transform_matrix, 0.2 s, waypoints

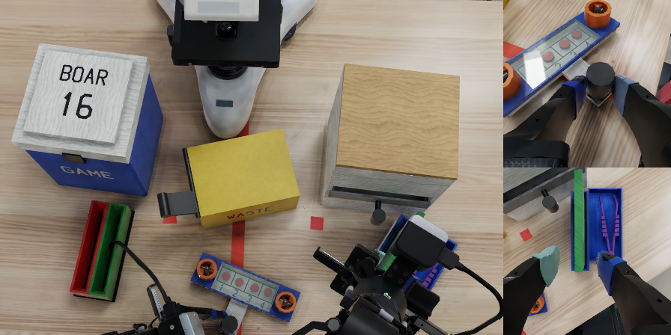R 196 -187 159, 50 -31 -81, -53 -85 0, 33. L 133 12 23, 36 -83 -43, -92 -40 0, 23. Camera 58 -25 903, 33 1 -94, 4 -100 0
right matrix: 0.683 -0.532 0.500 0.196 -0.430 -0.847 -0.314 -0.187 0.591 0.000 -0.807 0.159; gripper: 0.033
left matrix: 0.170 -0.918 0.359 0.133 -0.399 -0.397 -0.827 0.012 0.901 -0.003 -0.434 0.023; gripper: 0.023

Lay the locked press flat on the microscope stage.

right matrix: 0.682 -0.535 0.498 0.195 -0.433 -0.845 -0.315 -0.187 0.589 -0.001 -0.808 0.156; gripper: 0.034
left matrix: 0.175 -0.908 0.381 0.139 -0.370 -0.420 -0.829 0.012 0.912 0.004 -0.409 0.061; gripper: 0.000
